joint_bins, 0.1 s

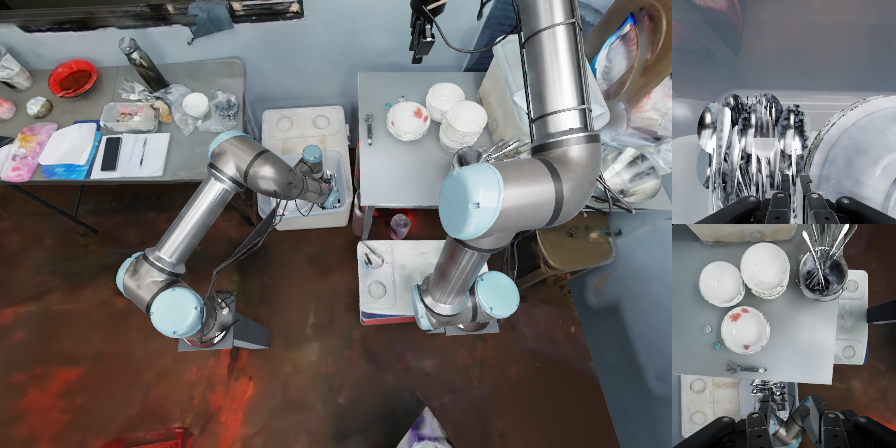R joints 95 -76 53 -67 -90 -85, 550 -222 468, -1 0 -100, -100 0 1, 40. L joints 50 -15 78 -153 -90 -44, 613 63 -338, 0 0 -100, -8 100 0, 11. Camera -142 7 1076, 38 -1 -92, -6 -100 -1

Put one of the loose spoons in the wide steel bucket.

128 128 128 128 128 128 116 128 129 128 128 128 128 34
